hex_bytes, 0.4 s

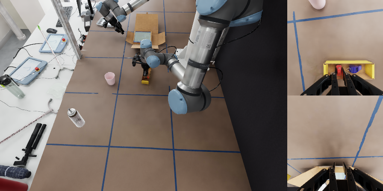R -210 965 1433, 57 82 -3, 6 0 100, 30. L 14 987 875, 0 100 0, 16 0 99, 20. Camera 1020, 0 82 57, 100 1 0

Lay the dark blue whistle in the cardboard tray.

800800800800800800A567FE806836800800800FFA
